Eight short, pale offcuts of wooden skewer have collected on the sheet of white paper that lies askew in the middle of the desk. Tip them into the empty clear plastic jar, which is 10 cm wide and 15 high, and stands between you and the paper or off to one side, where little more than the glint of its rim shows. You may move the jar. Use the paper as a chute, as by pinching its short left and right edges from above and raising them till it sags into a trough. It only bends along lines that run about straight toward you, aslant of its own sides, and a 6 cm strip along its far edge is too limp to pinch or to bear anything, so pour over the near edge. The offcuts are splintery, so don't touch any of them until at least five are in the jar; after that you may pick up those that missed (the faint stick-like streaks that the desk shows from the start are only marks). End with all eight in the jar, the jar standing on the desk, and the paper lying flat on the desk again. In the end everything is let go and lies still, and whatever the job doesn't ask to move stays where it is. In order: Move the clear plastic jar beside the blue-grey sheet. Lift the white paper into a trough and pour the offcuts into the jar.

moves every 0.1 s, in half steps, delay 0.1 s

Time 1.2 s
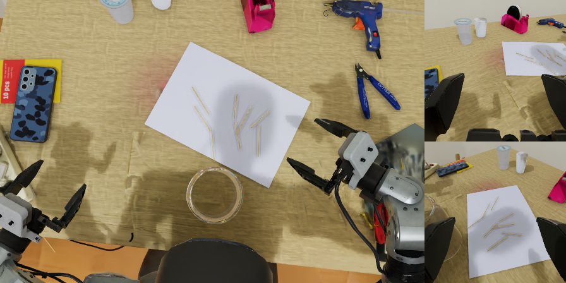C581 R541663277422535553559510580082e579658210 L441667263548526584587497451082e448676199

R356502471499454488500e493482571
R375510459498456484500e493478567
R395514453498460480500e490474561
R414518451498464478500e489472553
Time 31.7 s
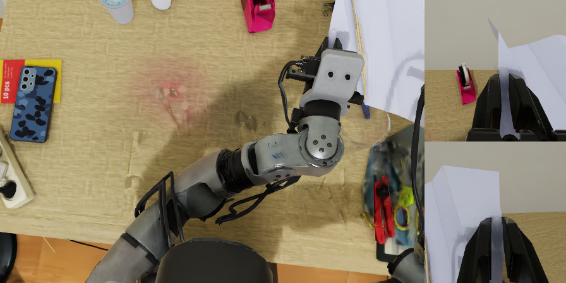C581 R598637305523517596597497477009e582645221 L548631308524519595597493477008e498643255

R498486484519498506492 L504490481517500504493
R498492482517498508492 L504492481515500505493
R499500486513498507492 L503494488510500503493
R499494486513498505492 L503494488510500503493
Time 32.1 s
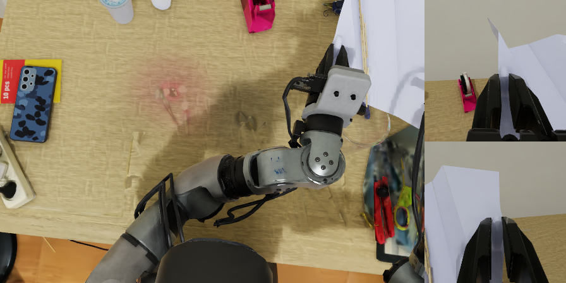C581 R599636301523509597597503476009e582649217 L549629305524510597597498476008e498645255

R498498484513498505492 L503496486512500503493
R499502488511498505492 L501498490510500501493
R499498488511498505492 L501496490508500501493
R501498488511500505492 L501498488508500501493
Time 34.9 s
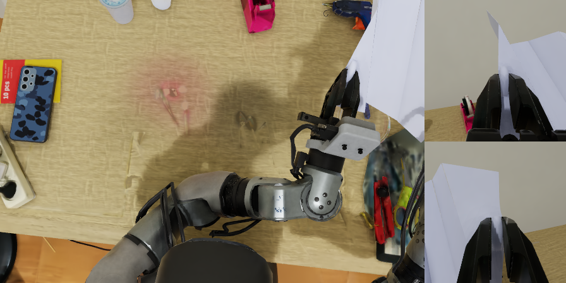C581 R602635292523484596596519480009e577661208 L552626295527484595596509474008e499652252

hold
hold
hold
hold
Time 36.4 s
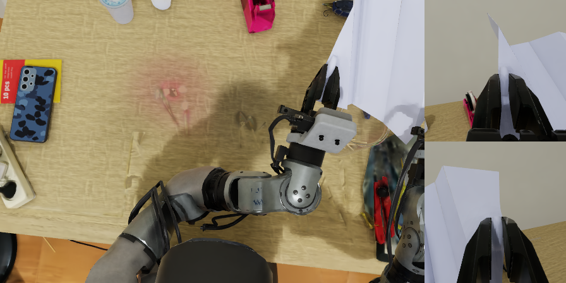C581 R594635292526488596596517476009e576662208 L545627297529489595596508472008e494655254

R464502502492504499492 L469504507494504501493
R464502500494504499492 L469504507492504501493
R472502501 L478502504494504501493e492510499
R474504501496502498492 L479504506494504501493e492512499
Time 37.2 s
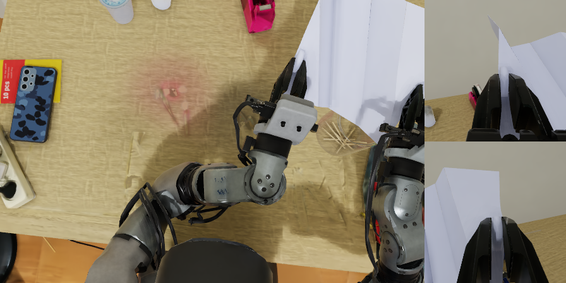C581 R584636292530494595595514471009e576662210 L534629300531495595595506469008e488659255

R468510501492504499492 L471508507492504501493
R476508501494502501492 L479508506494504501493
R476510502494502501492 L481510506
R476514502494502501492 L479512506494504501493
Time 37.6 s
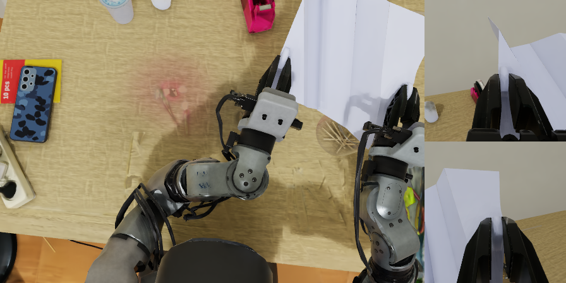C581 R579637292532497595594513469009e575663213 L529630301533499594594505467008e486660256

R472514505492502499492 L473514507494504501493
R472514505492502499492 L473514507492504501493
R472516505492502499492 L473516507492502503493
R472518503492502499492 L475514507492504503493
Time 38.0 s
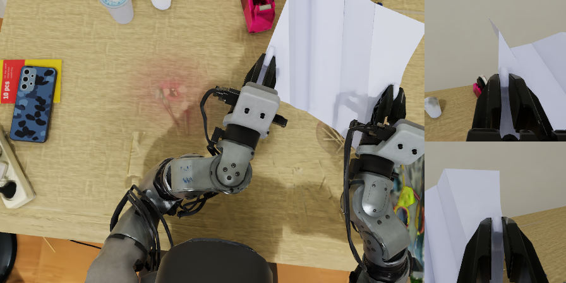C581 R574639292533501594594511467009e574663216 L524632302534503594594504466008e482662256

R480512502494502499492 L480512504
R480514504494502499492 L480514504496502500493
R480516504494502501492 L480518504494502501493
R478518504494500501492 L477520506494502503493
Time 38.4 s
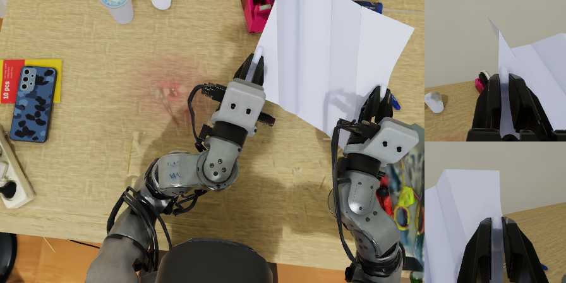C581 R570642293534504594593510465009e573664219 L520635304534507594594503465008e479663256

R478518504492500499492 L476520504494504503493
R476520504492500499492 L476520504494502503493
R475520507492500499492 L476520504494502501493
R482516504 L484514504494502503493e472500503
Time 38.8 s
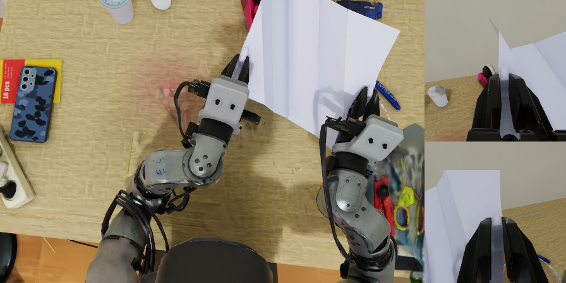C581 R566645293534509594593509465009e571665221 L515639305535510593594502465008e475665256

R484514504496502498492 L484514504494502503493e468500503
R486518503494502501492 L484518504494504501493
R485518506494502499492e497500508 L484524502494504501493
R486520505494502499492e497500506 L480522504494502501493
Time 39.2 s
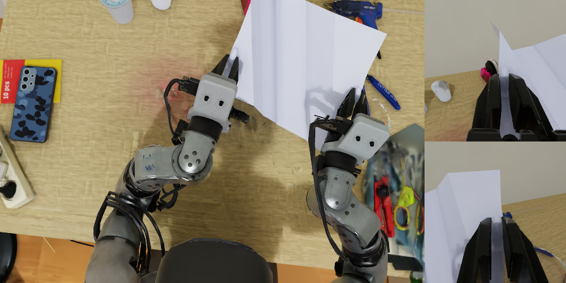C581 R563648294534511593593508465009e569666222 L512642306535514593593503464008e471666256

R485522506494502501492 L478518504494502501493
R483520506494502501492 L476520504494502501493
R490512505 L484516502
R492514505496502498492 L486516501496502500493
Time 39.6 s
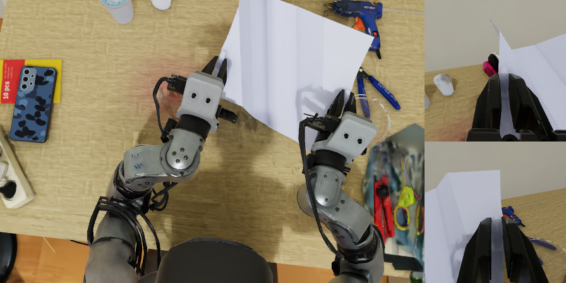C581 R560651294534516593593507464009e568667223 L507646306535518592593502464008e467668254

R492518503 L482518502494502503493
R488522503494502499492 L476522504494500503493
R488522503494502501492 L476524502494502503493
R488522505494502501492 L478524502494502501493
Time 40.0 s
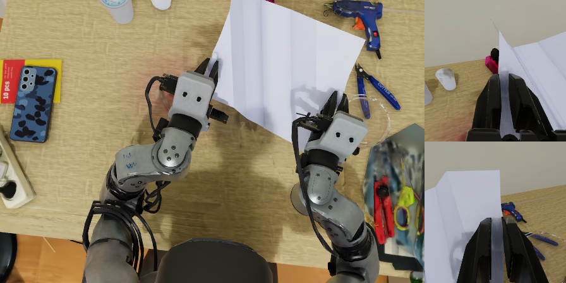C581 R558654294535518592593507464009e567668223 L505649307535521591593502464008e464669253

R488522505494502499492 L476520504494502501493
R492514503 L484514504
R492514503496502498492 L482514502496500500493
R492514503 L480518502494500501493
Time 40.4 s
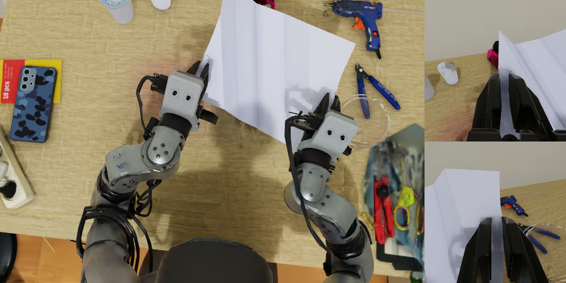C581 R557658295535522591593506463009e565669224 L501653307536524590593501463008e460670251

R490520503496502500492 L476520502
R490520501496502500492 L476522502494502503493
R490522501494502501492 L476522502
R492520501 L474520503494500501493
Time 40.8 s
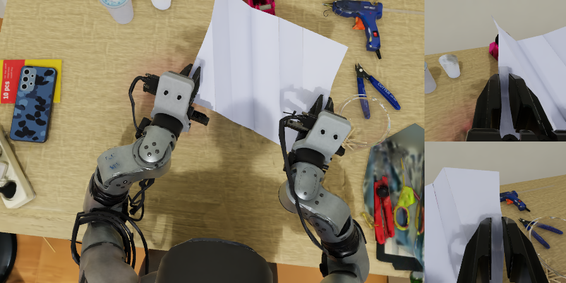C581 R555661295535525590593505463009e564670224 L497657307536528589593501462008e457671249

R494516501496502498492 L480516502
R494514499496502498492 L482514502496502500493e473496491
R492516499496502500492 L478520502496502502493e468496487
R490520497494502501492 L476522501494502503493
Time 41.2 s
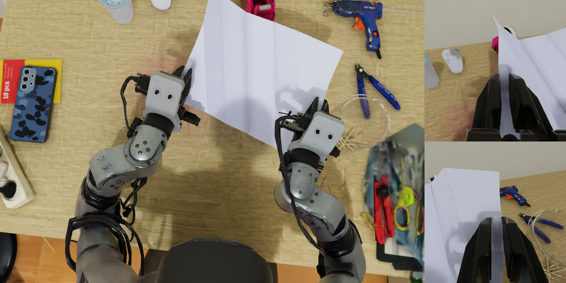C581 R554664294536527589592505462009e563671223 L493661308536530588593500462008e453671246

R492522497494502499492 L478522500494502501493
R492522497494502499492 L474522503494500501493
R492522497 L472522503494500501493
R492514499498502500492 L478514502
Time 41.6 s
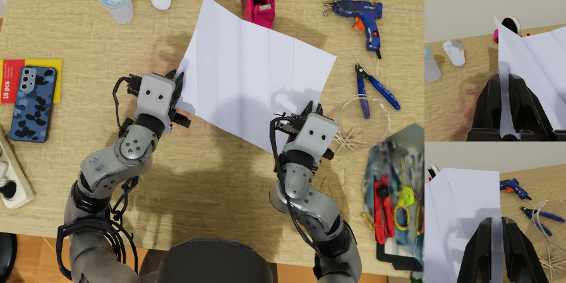C581 R552668294536531588592504461009e561672223 L490665307537534586592500461008e448671244

R494516499496502500492e482512498 L478516502496500502493
R494518499 L478520502496502502493
R498522496496504498492 L474526503494502503493
R498520496496504498492 L476524502
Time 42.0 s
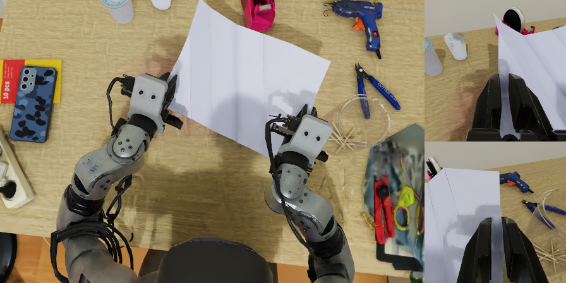C581 R551672293537534587591504460009e559674222 L487669307537537585592500460008e446671241

R492522497496502500492 L476524502496500500493
R491524495496502500492 L474524503494500503493
R494518497 L480516502
R494518497496500500492 L482520502496500502493
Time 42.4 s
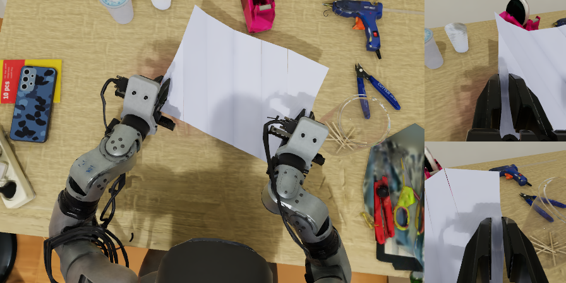C581 R551676292538537585591503458009e558675220 L483673307538540583591499459008e443671238

R496520496496500498492 L482524502496502502493
R496526496496502500492 L480530502
R494528497496502500492e485510488 L482530502496502502493
R494528497496502500492 L484530502494500503493
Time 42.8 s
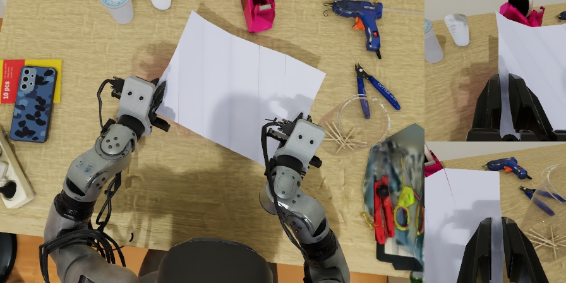C581 R550681291539540583590502457009e557676218 L481679307539543582591498458008e441671236

R495526494496502498492 L482530502494500503493
R498518496 L486524501
R496520498498500500492 L486524501496500504493
R496524498 L488526501
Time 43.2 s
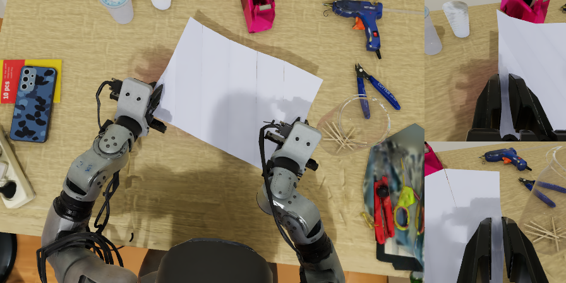C581 R551684290540542581590501455009e555677216 L479683308539546580591498458008e440671235

R496528496496500500492 L488534501496502504493
R494528497496500500492 L488534501496502504493
R494528497496500500492 L488532501496502504493
R495530494496500500492 L486534499494500505493
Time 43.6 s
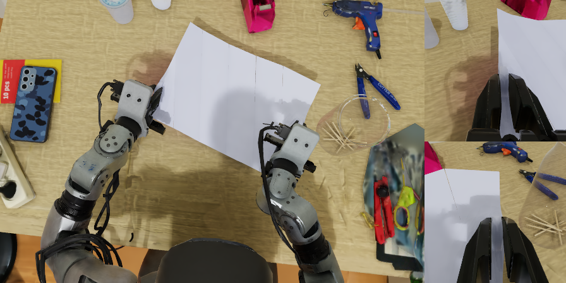C581 R551689289540545580589501455009e555677215 L478688308539548579590498456008e440671234

R496522496 L488526499
R494522499498500500492 L490524501
R494524499 L492528499496500502493
R494528497498500500492 L492532499
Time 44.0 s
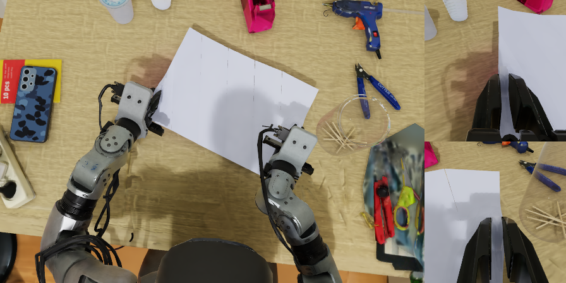C581 R551695288540548578589501454009e555678213 L477694307538551577590499456008e440672233

R496526496498500500492 L494532499496502502493
R494524497 L494530499496502502493
R494522499498500500492 L494526499
R494520499 L494522501498500502493
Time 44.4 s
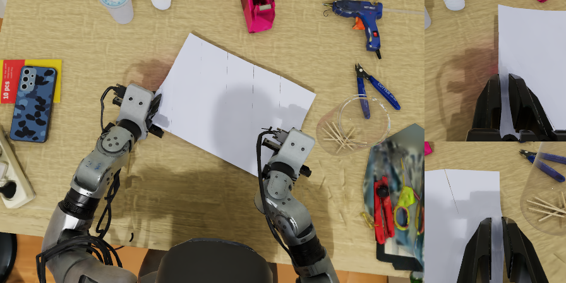C581 R551699287541549577588500453009e554678212 L477698307539553576589499455008e440672232

R494516499498498500492 L494520501
R494514499 L494520499496500502493
R494514499 L494518499
R494514499500500500492 L494516499
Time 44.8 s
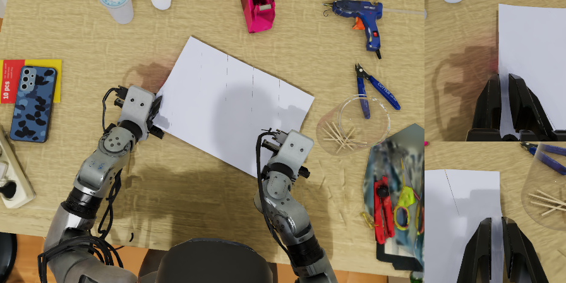C581 R552703287540551576588500453009e554678211 L477703307538555574589499455008e441673232

R494512499 L496512500
R492510499 L494512501498500502493
R494508499500498498492 L494512499
R494508501 L494512499
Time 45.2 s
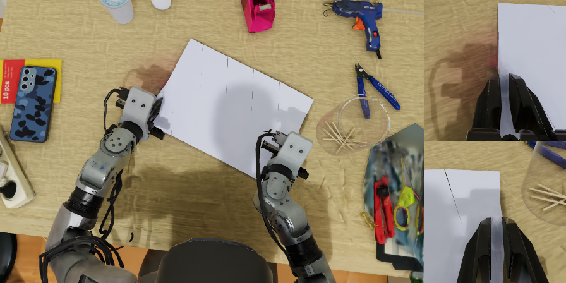C581 R552705286541551575588501452009e553678210 L477704307539555574589499455008e442673232

R494508501498498500492 L494510501
R494508499 L494512501498500502493
R492508499 L494512499
R494510499 L494510499
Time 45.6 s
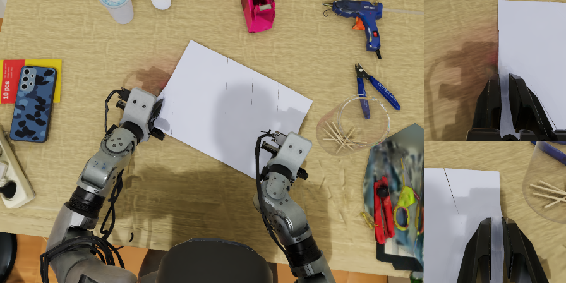C581 R552706286540553575588500452009e553678210 L477707307539556573589499454008e442673232

R494508501 L494508501
R494506499500498498492 L494510501498498502493
R494506497498500498492 L494512499
R494508497 L494510499498500504493
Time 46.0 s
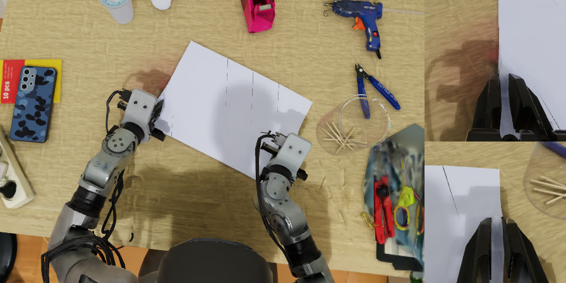C581 R552708286540553574588500452009e553678210 L477708307539557573589499454008e442674232

R494506499 L494506499
R494502501 L494504501
R494498501 L492500503
R494498501 L492500501
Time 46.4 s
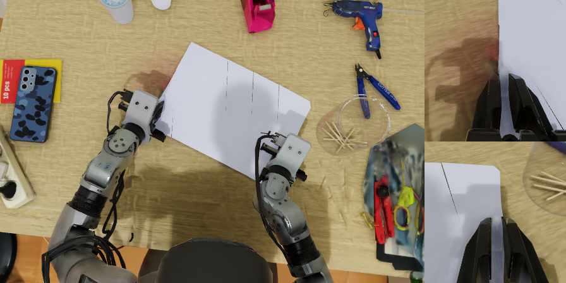C581 R552709285541554574588500452009e553679210 L477709306538558572589499454008e443674232

R492498501 L492500501
R494498501 L492498501
R496498500 L494500501
L496500500
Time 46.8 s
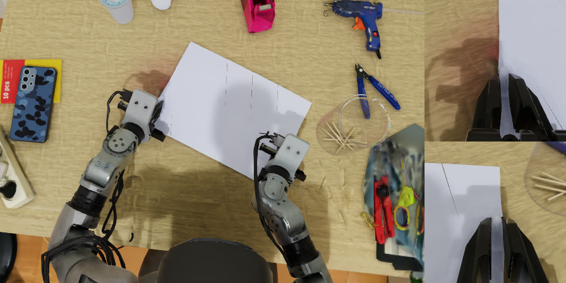C581 R551709285541553574588500452009e552679210 L477709307538558573589500454008e442674232

hold
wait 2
R500500500500500502516 L498500500498500500517
R500500500500500502516 L498500500498500500517
R500500500500500502512 L500500500500500500513
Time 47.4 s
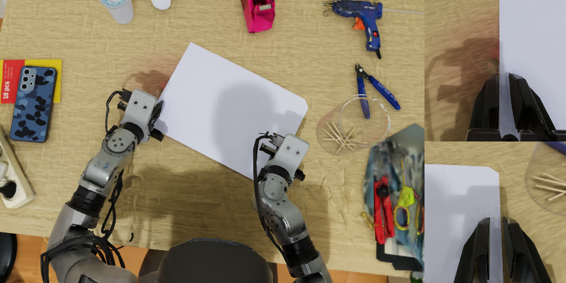C581 R551709285541553574588500452017e552679210 L476709306537558572589500454017e442673232

L502498502
L502496502
hold
hold
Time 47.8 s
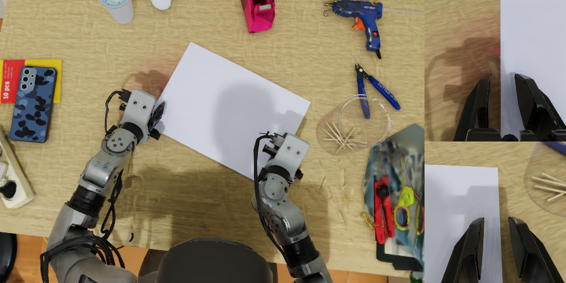C581 R551708285541553574588500452023e552679210 L476709307537558573589500454024e442673232

R494490499500500500534 L502488498500500500533
R490478499500500500534 L499478494500500500533
R488470497500500500520 L497472492498500498520
R484468500 L495470490
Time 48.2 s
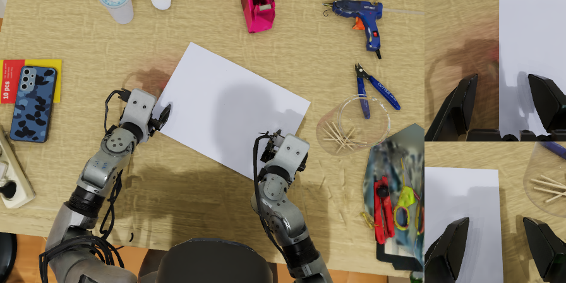C581 R550706285541553574588500452056e552679210 L476706306538558573589500454056e441673232

R486472501 L497474492
R484476500500498500525 L495476490500500500525
R480476498498498500525 L493478489500500500525
R476474499500498500514 L493476487500500502514
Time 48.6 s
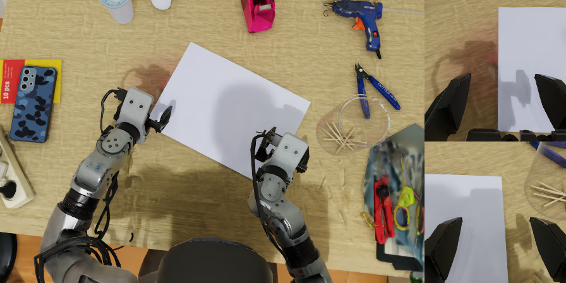C581 R548702285541553574588500452073e552679211 L476702305538557573589500454073e440672232

R472474499 L493476487
R472476497 L493476487
R472478497 L493478489
R482486498 L495486492
